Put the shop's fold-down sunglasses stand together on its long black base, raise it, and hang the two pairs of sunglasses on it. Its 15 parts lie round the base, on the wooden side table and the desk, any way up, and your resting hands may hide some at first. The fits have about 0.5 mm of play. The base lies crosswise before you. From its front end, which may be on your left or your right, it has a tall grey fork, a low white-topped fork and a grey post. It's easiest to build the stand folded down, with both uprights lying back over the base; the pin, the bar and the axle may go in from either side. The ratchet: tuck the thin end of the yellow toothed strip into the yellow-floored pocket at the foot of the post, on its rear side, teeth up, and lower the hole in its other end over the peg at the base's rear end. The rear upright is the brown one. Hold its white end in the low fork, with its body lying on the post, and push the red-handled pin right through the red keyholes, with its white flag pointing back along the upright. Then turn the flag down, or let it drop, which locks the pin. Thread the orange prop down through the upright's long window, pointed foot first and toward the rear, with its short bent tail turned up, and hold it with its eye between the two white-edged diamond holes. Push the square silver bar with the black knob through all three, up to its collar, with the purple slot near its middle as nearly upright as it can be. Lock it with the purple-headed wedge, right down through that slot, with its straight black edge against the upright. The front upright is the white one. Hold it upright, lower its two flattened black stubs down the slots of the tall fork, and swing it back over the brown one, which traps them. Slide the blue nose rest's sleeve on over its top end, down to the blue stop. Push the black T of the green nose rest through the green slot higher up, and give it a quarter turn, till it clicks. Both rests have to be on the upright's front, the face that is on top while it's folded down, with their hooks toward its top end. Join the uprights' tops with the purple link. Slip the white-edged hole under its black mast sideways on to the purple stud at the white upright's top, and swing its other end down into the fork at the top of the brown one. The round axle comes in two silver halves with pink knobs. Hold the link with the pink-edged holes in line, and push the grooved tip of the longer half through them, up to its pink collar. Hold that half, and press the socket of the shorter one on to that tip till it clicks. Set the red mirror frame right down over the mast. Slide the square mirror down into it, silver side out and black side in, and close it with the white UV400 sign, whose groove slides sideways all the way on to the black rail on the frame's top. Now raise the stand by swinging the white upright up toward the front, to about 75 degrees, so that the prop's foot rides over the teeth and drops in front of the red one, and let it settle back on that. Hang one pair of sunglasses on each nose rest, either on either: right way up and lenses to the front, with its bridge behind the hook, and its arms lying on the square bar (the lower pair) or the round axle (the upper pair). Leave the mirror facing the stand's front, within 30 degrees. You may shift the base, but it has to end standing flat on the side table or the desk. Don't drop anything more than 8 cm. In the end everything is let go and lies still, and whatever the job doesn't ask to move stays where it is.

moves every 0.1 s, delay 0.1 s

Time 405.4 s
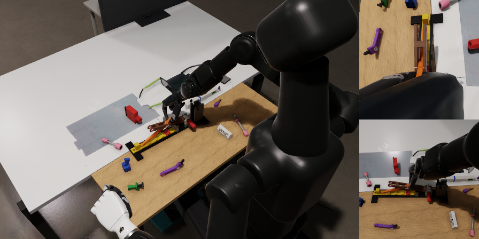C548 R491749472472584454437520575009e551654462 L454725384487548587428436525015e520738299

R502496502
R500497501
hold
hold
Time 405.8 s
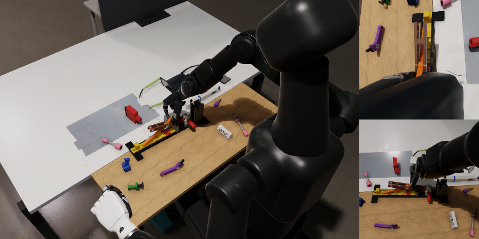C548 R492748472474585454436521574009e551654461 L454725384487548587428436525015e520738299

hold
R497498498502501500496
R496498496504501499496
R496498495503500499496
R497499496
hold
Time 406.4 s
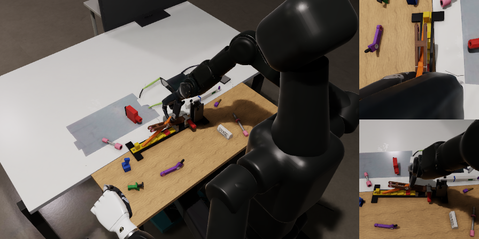C548 R491747472475587457436519574009e550653460 L454725384487548587428436525015e520738299

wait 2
L500500501499499501490e500501501
L499502502499499502490e500502502
L499504504498499503490e500503504
L500506507497499505490e500505505
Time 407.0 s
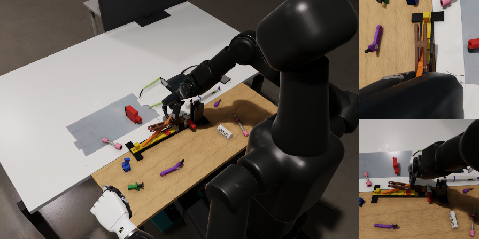C548 R491747472475587457436519575009e550653459 L453725384485550585429435525015e520738299

L500506510497499507490e500507508
L501507512497499509490e501508510
L502508515496499511490e501509511
L503509517495500512490e501510513
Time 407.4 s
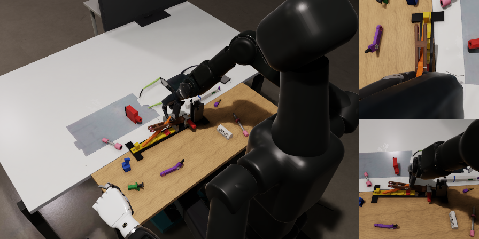C548 R491747472475587457436519575009e550653459 L453729389475553581439426529015e520741303

L505508520495501513490e501511515
L506507523495501514490e501512516
L509506525495502515490e501512517
L512505528496503516490e501512517
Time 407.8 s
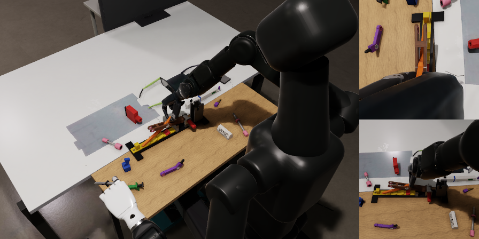C548 R491747472475587457436519575009e550653459 L455732395465554576454419537015e521745308

L514504530496503516490e501512518
L517504532495504517490e501512519
L520501533496505518490e501511520
L523500533496506518490e501511520
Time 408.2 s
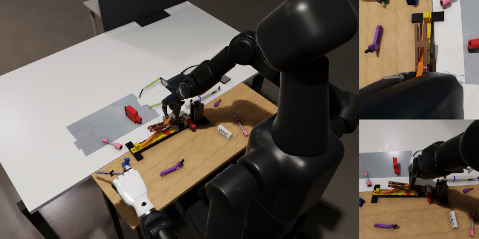C548 R491747472475587457436519575009e550653459 L461734407455550574478414545015e521749314

L525500534496506517490e501510520
L526499534497507517490e501510520
L527497533497507517490e501509520
L527497531497507517490e501508519
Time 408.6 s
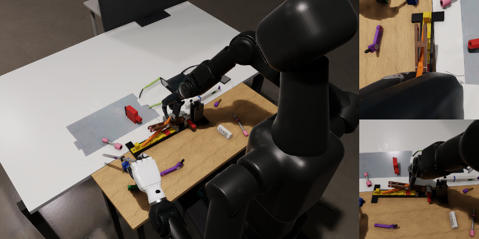C548 R491747472475587457436519575009e550653459 L470735419448543574505415553015e521752321

L528496529498507516490e501507518
L527497527498507515490e501506517
L525497524499506514490e500505515
L523497522499506512490e500505514
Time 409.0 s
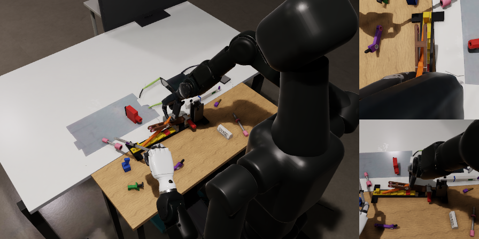C548 R491747472475587457436519575009e550653459 L480735429446535577529422555015e522755327

L520497518499505510490e500504512
L516497515500504508490e501503510
L512498511500503506490e501502508
L508498507500502504490e500502505
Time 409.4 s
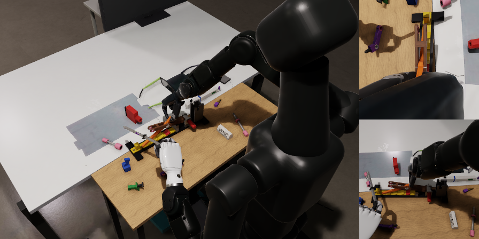C548 R491747472475587457436519575009e550653459 L486735434446530579540427555015e522756330

L504498503e500501503
L502499502
hold
hold
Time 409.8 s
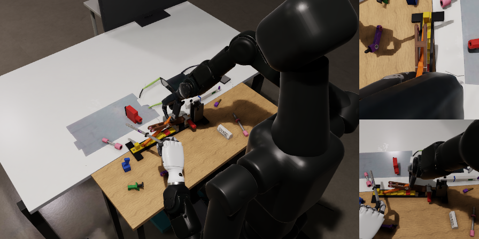C548 R491747472475587457436519575009e550653459 L487734435447529580542427554015e522756331

hold
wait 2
L509501502498502503490e495498497
L530506504494508508490e484494488
L546510502492513511490e474490481
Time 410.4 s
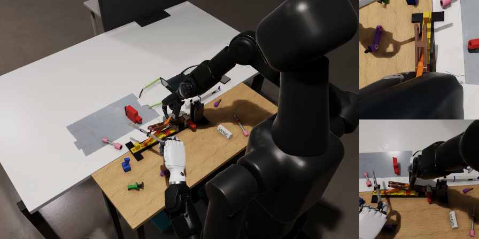C548 R491747472475587457436519575009e550653459 L495736437450529582550432554015e519755329

L540509498493512510490e475489482
L519505497496506506490e485493489
L504501497499502502490
L498500498
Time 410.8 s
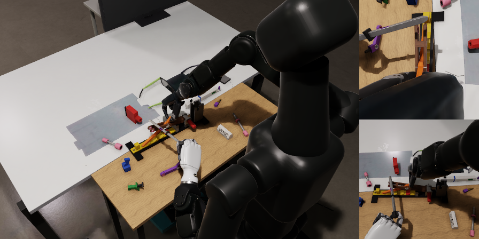C548 R491747472475587457436519575009e550653459 L503738436456530584558438553015e515753326

L498500498
L498500498
L498500498
hold
hold
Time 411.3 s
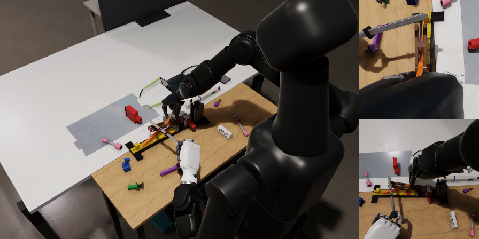C548 R491747472475587457436519575009e550653459 L502738436455530584559439553015e514753325

hold
L508504499498502501490e494497496
L525513495494507503490e484492490
L530517492493509503490e481490487
L518510494495506502490e488493492
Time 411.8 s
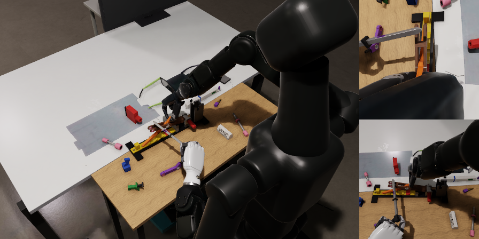C548 R491747472475587457436519575009e550653459 L510742434461533586564443552015e511751323

L504504497498502501490
hold
hold
hold
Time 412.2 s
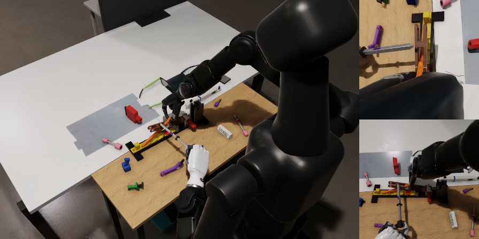C548 R491747472475587457436519575009e550653459 L511743434462535586565444551015e507749321

hold
L509508496497503501490e493496496
L525521486491508501490e481488488
L529526482489509501490e478485486
L516515488494506501490e486490491
L504504496
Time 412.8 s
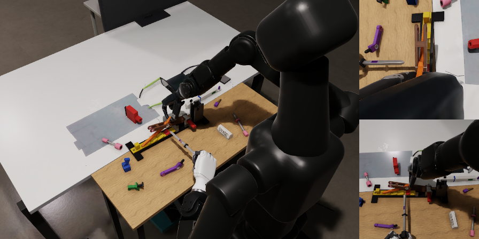C548 R491747472475587457436519575009e550653459 L519750429470543585570449551015e503746318

hold
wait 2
L497500503
L495500505
L495500507
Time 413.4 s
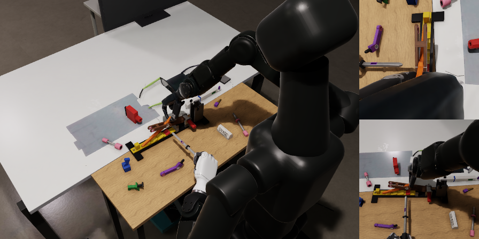C548 R491747472475587457436519575009e550653459 L519750429469543585570450550015e502746318

L495500507
L495500507
L495501507
L496501505
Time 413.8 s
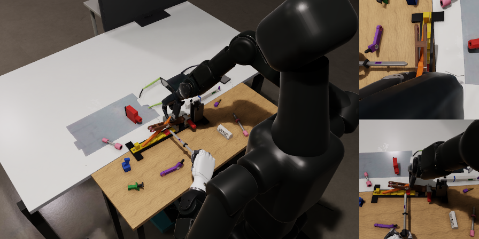C548 R491747472475587457436519575009e550653459 L516750432469542585570450550015e500746321

L499500503
hold
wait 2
L502500500500501502490
L502500500501503505490
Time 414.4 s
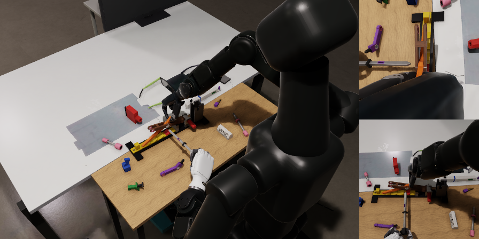C548 R491747472475587457436519575009e550653459 L516750432469543585571450550015e500746321

L502500500501503504490
hold
hold
hold
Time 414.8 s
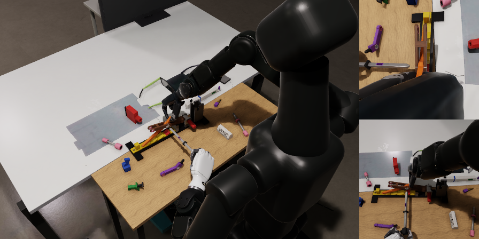C548 R491747472475587457436519575009e550653459 L516750432470541586573452548015e499746321

hold
hold
hold
hold
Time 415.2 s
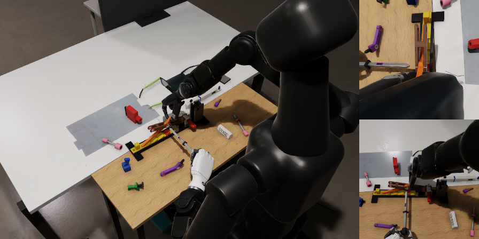C548 R491747472475587457436519575009e550653459 L516750432470540586574453548015e498746322

L497500503
L495500506501500500490
L494499507
L496499505
L497499505
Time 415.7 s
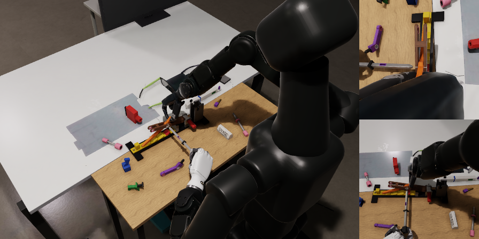C548 R491747472475587457436519575009e550653459 L515750434470540587575453547015e498746323

L497500504
L497499504
L498498504
L498498505
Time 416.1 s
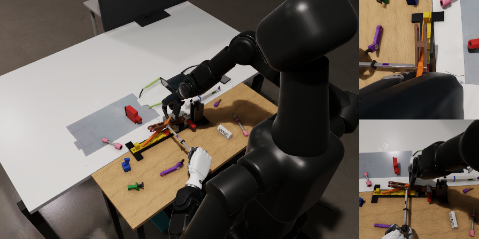C548 R491747472475587457436519575009e550653459 L514751435470540587575454547015e497746324

L498498505
L497498505
L498499503
L499499502
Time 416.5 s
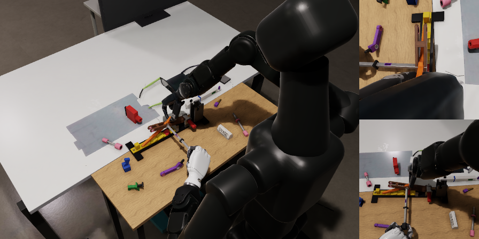C548 R491747472475587457436519575009e550653459 L513751436470540587575454547015e496746325

hold
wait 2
L499499503
L498499504
L498500505
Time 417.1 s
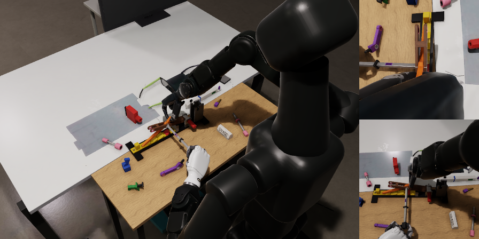C548 R491747472475587457436519575009e550653459 L513750437470540587575453547015e496746326

L497500505
L497500505
L497500505
L498501503
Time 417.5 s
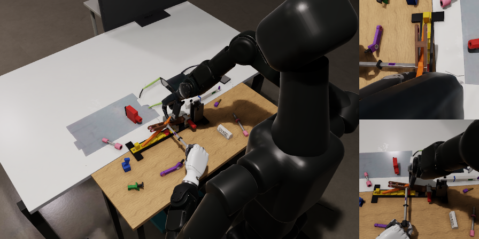C548 R491747472475587457436519575009e550653459 L512750438470539587575453547015e495746327

L499501502
hold
hold
R500501500500500500519
R500500500500500500519
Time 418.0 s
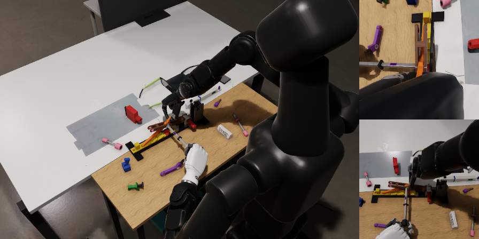C548 R491747472475587457436519575009e550653459 L511750439470539587575453547015e495747327

R500500500500500500511
hold
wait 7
R502493502
R503487505
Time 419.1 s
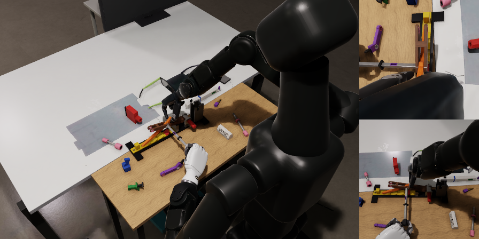C548 R491746472475587457436519575017e550651460 L511750439470539587574453547015e495747328

R504482507
R504480507
R503487504
R501493503
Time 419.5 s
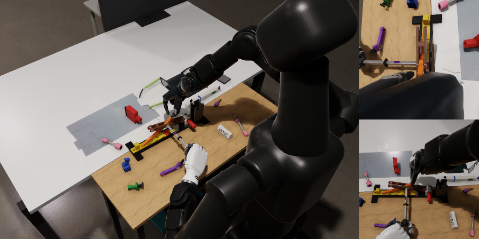C548 R492741474474587457437518575017e551649460 L511750439470539587574453547015e495747328

R501498501
hold
hold
L498500499500502500490
L495500499499503501490
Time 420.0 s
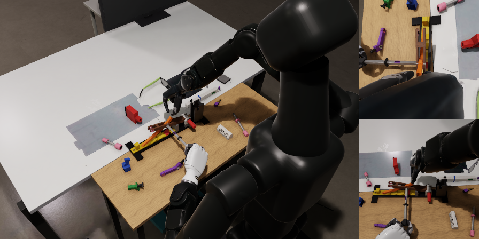C548 R492741474474587457436518575017e552648460 L511750439471540587574452547015e494746328

L493500500499503501490
L492500502499503501490
L493500504
L494500505
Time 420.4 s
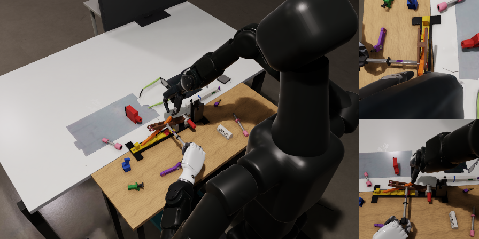C548 R492741474474587457436518575017e552647460 L509750440473540588575452545015e492745329

L496500504
L495500504
L494500506
L495500504
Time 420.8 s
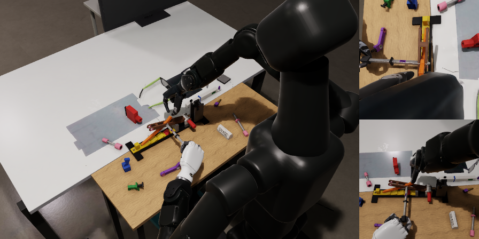C548 R492741474474587457437518575017e552647460 L508750441474540588576452545015e491745330

L497500502
hold
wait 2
L496500502
L495500505500501500490
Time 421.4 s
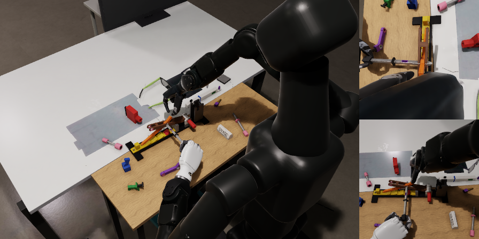C548 R492741474474587457437518575017e552647460 L508750442474541588576453545015e490745332

L494500507
L494500508
L495500508
L495500507
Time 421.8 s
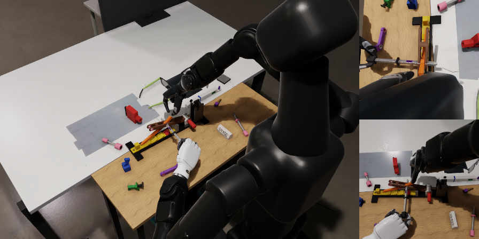C548 R492741474474587457437518575017e552647460 L505751445475541588577453544015e488745334

L495500508
L495500508e492497508
L495499508e491496509
L494499508
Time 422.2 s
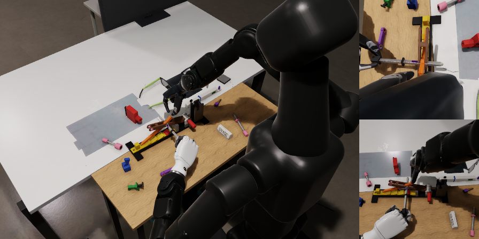C548 R492741474474587457437518575017e552647460 L504750448475541588576452544015e486745337

L494499508
L494499508
L494499508
L494499507
